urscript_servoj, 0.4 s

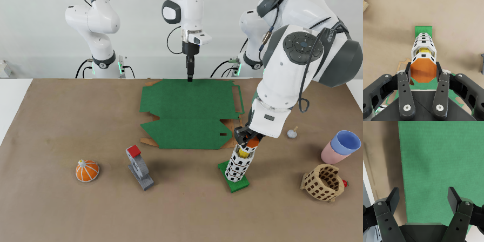R joints -14 -36 81 -139 25 138 -39, 240 37 92, 34 -1 -94, 94 -2 34, 75. L joints -3 44 -40 -43 25 80 -47, 684 190 269, -3 -1 -100, 35 -94 0, 48. Camera 1045 -31 878, -58 3 -81, 2 100 2
servoj([-0.2483, -0.6214, 1.4053, -2.4291, 0.4390, 2.4119, -0.6764]) # right
rq_move(36) # right
servoj([-0.0563, 0.7610, -0.6973, -0.7592, 0.4413, 1.3934, -0.8259]) # left
rq_move(117) # left

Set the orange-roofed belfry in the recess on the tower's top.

servoj([-0.2483, -0.6214, 1.4053, -2.4291, 0.4390, 2.4119, -0.6776]) # right
rq_move(37) # right
servoj([-0.0297, 0.7410, -0.7040, -0.8282, 0.4307, 1.4348, -0.8344]) # left
rq_move(231) # left
